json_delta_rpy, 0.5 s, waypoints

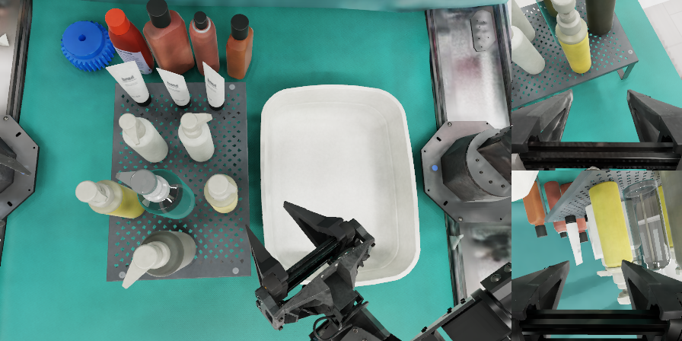R -113 -53 240, 69 57 -44, -53 81 23, 56. L -78 262 278, -26 -69 -68, -94 34 1, 57. Camera -127 -8 691, 18 -5 -98, 0 -100 5

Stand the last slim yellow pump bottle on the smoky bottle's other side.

{"right": {"position": {"x": 9.7, "y": -58.0, "z": 29.1}, "rotation": {"roll": 4.4, "pitch": 33.4, "yaw": -12.0}, "grip": 0.88}, "left": {"position": {"x": 0.1, "y": 0.0, "z": 0.2}, "grip": 0.88}}
